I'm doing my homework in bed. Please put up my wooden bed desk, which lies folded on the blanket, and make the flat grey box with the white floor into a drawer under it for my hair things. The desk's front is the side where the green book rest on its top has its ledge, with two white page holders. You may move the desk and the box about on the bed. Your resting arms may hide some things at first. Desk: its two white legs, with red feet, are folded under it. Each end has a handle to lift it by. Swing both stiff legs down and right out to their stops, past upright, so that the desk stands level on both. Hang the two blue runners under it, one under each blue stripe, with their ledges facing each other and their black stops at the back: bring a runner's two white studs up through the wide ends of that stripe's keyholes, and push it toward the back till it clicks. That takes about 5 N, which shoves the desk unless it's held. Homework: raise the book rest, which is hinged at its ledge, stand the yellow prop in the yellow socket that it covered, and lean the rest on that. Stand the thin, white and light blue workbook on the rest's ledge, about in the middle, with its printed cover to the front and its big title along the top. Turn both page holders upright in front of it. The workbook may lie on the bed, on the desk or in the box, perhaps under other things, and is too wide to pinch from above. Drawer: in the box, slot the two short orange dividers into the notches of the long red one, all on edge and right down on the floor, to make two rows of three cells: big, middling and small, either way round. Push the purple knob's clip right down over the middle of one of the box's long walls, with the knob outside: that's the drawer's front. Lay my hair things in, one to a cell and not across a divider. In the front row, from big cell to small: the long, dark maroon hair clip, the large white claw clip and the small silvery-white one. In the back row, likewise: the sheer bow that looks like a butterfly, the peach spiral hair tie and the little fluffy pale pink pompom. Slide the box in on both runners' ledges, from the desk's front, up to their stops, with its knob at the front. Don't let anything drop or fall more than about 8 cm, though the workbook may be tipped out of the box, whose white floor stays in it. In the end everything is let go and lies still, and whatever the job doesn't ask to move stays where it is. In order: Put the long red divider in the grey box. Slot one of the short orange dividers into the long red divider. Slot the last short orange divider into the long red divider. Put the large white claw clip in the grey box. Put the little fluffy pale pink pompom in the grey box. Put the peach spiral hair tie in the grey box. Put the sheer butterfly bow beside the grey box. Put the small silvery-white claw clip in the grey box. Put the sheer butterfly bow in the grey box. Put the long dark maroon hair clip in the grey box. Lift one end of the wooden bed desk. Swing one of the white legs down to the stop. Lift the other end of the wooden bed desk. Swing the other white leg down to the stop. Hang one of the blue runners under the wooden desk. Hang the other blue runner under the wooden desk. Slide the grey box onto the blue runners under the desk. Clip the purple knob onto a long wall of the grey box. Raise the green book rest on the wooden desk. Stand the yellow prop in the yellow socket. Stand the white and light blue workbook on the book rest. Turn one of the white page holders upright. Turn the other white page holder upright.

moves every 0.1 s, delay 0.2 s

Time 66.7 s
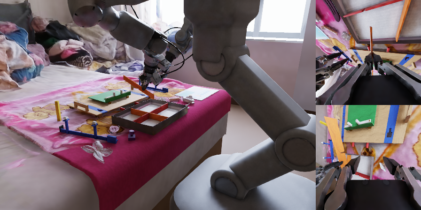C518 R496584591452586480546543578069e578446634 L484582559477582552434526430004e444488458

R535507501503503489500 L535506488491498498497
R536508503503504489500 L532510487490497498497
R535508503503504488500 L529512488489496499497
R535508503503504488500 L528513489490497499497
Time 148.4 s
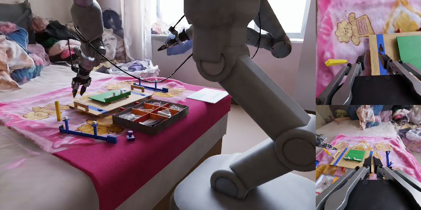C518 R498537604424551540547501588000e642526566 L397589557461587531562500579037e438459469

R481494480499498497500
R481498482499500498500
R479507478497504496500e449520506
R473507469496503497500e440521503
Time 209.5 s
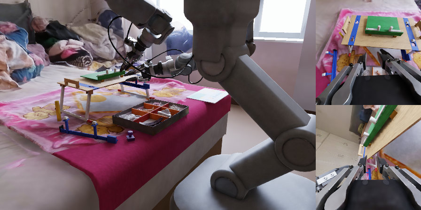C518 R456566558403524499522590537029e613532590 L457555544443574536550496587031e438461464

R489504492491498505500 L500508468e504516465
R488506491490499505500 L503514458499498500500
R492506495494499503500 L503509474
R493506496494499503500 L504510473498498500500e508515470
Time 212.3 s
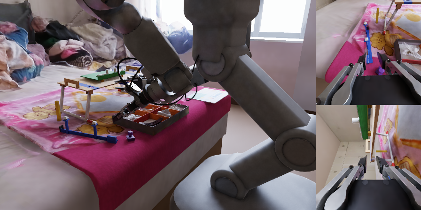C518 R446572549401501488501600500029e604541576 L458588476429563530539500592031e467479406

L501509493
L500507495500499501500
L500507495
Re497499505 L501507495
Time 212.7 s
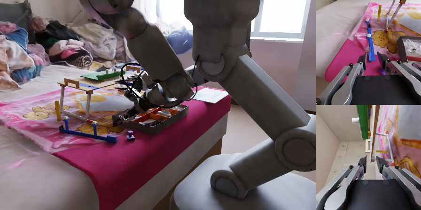C518 R446572549401501488501600500029e604540576 L458591473428562530538500592031e471481403

Re497499505 L501507495500499500500
L501505497
L501502499
Le505501497
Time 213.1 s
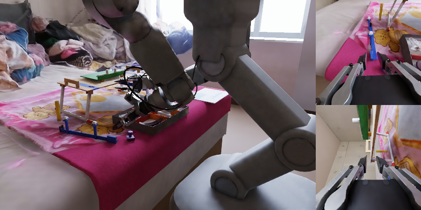C518 R446572550401501487501600500029e604540577 L458594471427562529537500593031e474482402

Le505502497
hold
hold
hold
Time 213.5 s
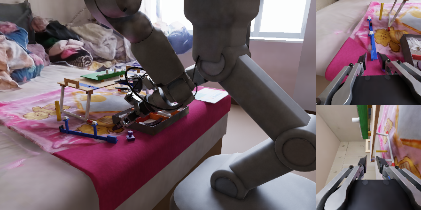C518 R446572549401501487501600500029e604540577 L458594471427562529537500593031e475482401

hold
hold
hold
L495512502
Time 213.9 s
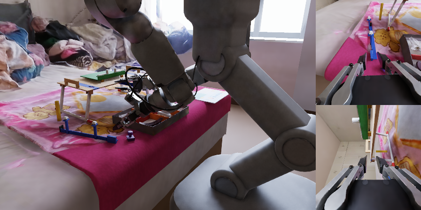C518 R446572550401501488501600500029e604540577 L458594471427562529537500593031e475483401

L491521504
L489520505
L490516504501500502500e510514499
L492513504e512512497
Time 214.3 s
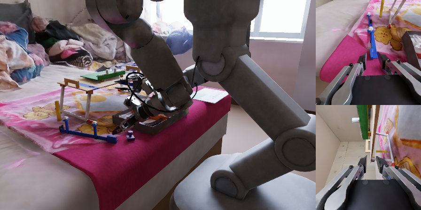C518 R446572550401501488501600500029e604540578 L456600472427562529537500593031e476487402

L494511500
L495508500
L496507501
L496506502e509505496
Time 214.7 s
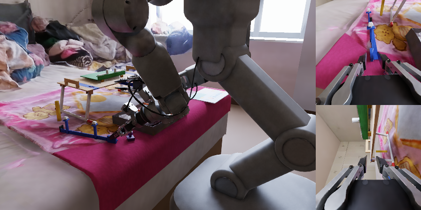C518 R446572550401501488501600500029e604540578 L454605473427561529537500593031e480491401

L495506502e511505495
L496506499
L497505500
L499502501500500500469
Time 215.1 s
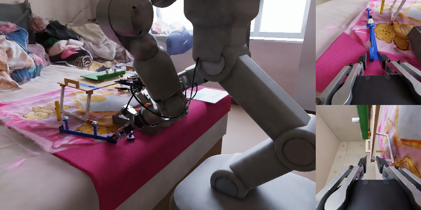C518 R446572550401501488501600500029e604540578 L452607474426561529537500593031e482492401

L499500501500500500469e505501497
L499499501500500500481e505500497
L500499500500499500492
L501500501500500500492
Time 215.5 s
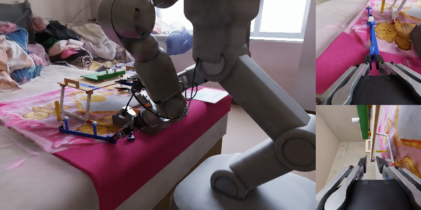C518 R446572550401501488501600500029e604540578 L452608474426561529537500593009e483493400

L501500501500500500492
hold
hold
hold
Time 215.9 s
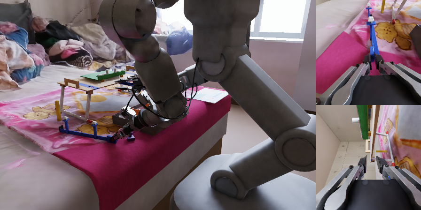C518 R446572550401501488501600500029e604540578 L452608474426561529536500593009e483493400

hold
L501485499
L502471499
L518466488500506500492
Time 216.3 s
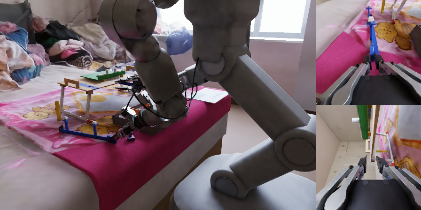C518 R446572550401501488501600500029e604540578 L453606474426561529536500593009e483490399

L535467480500510500492
L541478475498510498492e499467490
L536484483499510498492e506474489
L531484486500510500492
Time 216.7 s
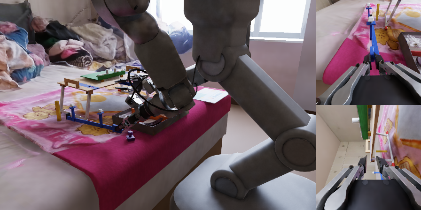C518 R446572550401501488501600500029e604540578 L463593469430561537547500588009e481479396

L520490489499506500492
L521492496499510499492
L526487507500517500492
L517496517499519500492
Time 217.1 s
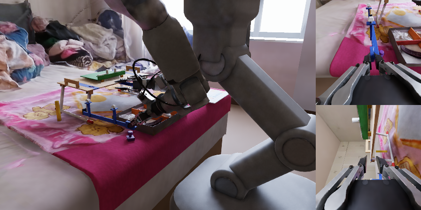C518 R446572550401501488501600500030e604540578 L474588467436561547559500581009e483472393

L504505529499519500492
L494503520500511501492
L485505516500507501492
L481510522500509500492
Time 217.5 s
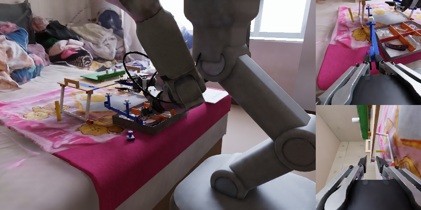C518 R446572550401501488501600500030e604540578 L479588475449561560576500565009e480468395

L473509528501510502492
L479505518500506502492
L479503518
L478503524500499501492
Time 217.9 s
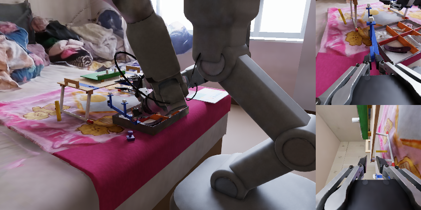C518 R446572550401501488501600500030e604540578 L472591484456561566583499556009e479469395

L473500531502497501492e511516496
L482499522e510512496
L482498521501496501492
L481500525500494500492
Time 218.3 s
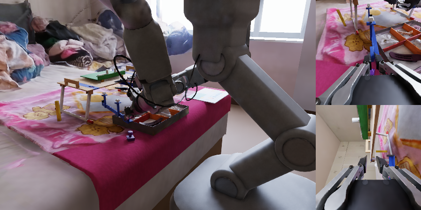C518 R446572550401501488501600500030e604540578 L464592493455561565582500557009e481474395

L475495533501493501492
L480495523501495501492
L481495523502494501492
L479498526500493501492
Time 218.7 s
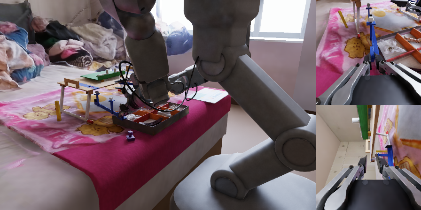C518 R446572550401501488501600500030e604540578 L457593502450562561577500563009e485482395

L475496532501492501492
L481495523502495501492
L481496522501495501492
L479500523500493500492
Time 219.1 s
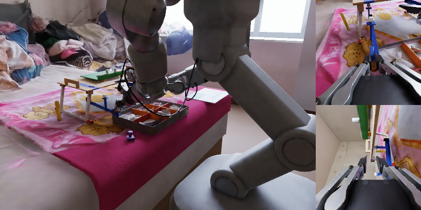C518 R446572550401501488501600500030e604540578 L450592513445561557571500570009e489493397

L477496527502493500492
L480497521501495501492
L482497516500496501492
L486498512
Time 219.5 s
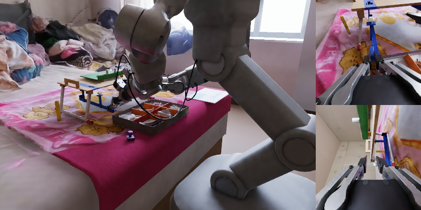C518 R446572550401501488501600500030e604540578 L443592521441561552565499576009e492502401

L487497509
L489499507500498501492
L491499507
L493499506
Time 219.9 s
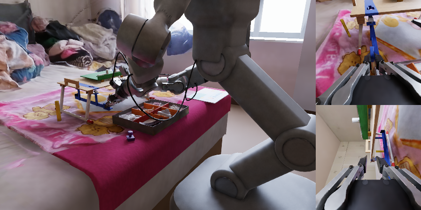C518 R446572550401501488501600500030e604540578 L438592525439561550563500577009e492507404

L493499504
L493500504
L493499505500499500492
L495499503
